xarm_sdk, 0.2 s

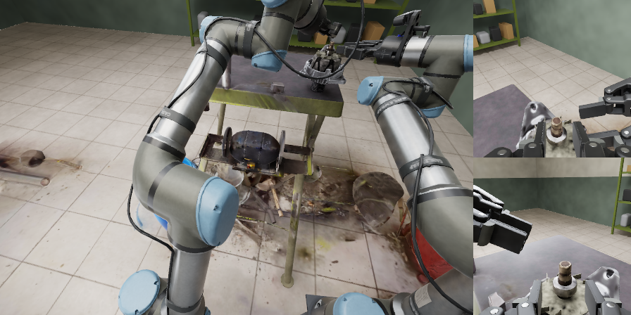R 656 -249 1088, 67 72 -20, 73 -68 0, 44. L 650 -184 1132, 66 -63 -41, -69 -72 0, 28. Camera -96 37 1331, 68 5 -73, 9 -100 2
right.set_servo_cartesian([655.7, -249.2, 1088.4, 179.9, -78.3, 47.1])
right.set_gripper_position(424)
left.set_servo_cartesian([650.2, -183.8, 1131.8, -179.4, -65.5, -44.6])
left.set_gripper_position(273)

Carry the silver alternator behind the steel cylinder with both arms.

right.set_servo_cartesian([659.3, -246.6, 1086.0, 180.0, -78.3, 46.2])
right.set_gripper_position(423)
left.set_servo_cartesian([653.6, -185.8, 1124.8, -180.4, -65.8, -43.7])
left.set_gripper_position(272)
